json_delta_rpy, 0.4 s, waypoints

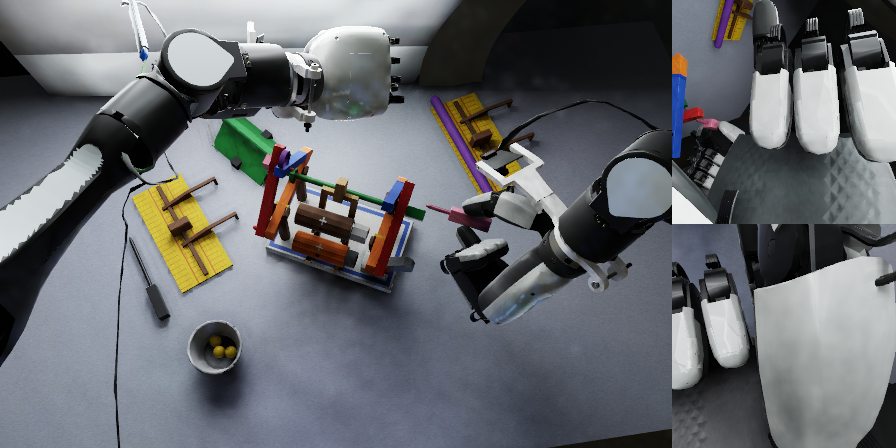R 420 -129 146, 76 19 -62, 65 -27 71, 12, tips 23 92 79, 27 57 84, 23 74 8, 40 72 -2, 58 70 -13. L 592 22 181, 20 0 -98, 17 -99 3, 90, tips 30 -133 70, 34 -18 82, 15 -76 6, 30 -74 -6, 46 -72 -18. Camera 166 40 744, 40 -2 -92, -6 -100 0

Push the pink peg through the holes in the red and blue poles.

{"right": {"position": {"x": 3.7, "y": 12.6, "z": -0.3}, "rotation": {"roll": -0.5, "pitch": 0.1, "yaw": 0.7}, "grip": 0.00, "thumb": {"thumb_x": 0.0, "thumb_y": 0.1, "thumb_z": 0.0}}, "left": {"rotation": {"roll": 0.0, "pitch": 0.1, "yaw": 0.0}, "grip": 0.98, "thumb": {"thumb_x": 0.2, "thumb_y": 0.9, "thumb_z": 0.1}, "middle": {"middle_x": -0.1, "middle_y": 0.0, "middle_z": -0.1}}}
